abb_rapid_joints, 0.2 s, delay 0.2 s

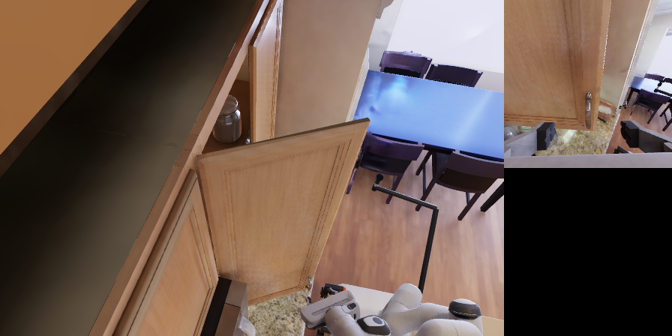R joints -23 -44 43 -116 -27 104 117, 390 150 673, 52 -69 -50, -80 -60 0, 76. Camera 512 644 2039, 16 -58 -80, -96 -26 0
MoveAbsJ [-23.2,-44.0,43.0,-115.8,-27.4,104.0,116.7], vmax, fine, tool0;
g_MoveTo 75.7;

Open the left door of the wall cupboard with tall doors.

Stop;
